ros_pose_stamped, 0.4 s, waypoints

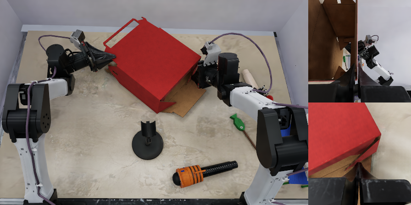R 495 -171 52, 69 46 -56, 42 -88 -21, 0. L 530 147 128, 49 -87 0, 1 0 100, 2. Camera 13 10 862, 41 -3 -91, 0 -100 3
right_pose: {position: {x: 0.4949, y: -0.1706, z: 0.0519}, orientation: {x: -0.871, y: -0.146, z: -0.427, w: 0.195}}
right_gripper: {position: 0.0000}
left_pose: {position: {x: 0.5304, y: 0.1466, z: 0.1281}, orientation: {x: 0.684, y: 0.184, z: 0.176, w: 0.683}}
left_gripper: {position: 0.0024}

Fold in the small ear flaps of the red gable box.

right_pose: {position: {x: 0.4926, y: -0.1667, z: 0.0529}, orientation: {x: -0.871, y: -0.145, z: -0.426, w: 0.200}}
left_pose: {position: {x: 0.5304, y: 0.1466, z: 0.1281}, orientation: {x: 0.685, y: 0.184, z: 0.175, w: 0.683}}
left_gripper: {position: 0.0000}
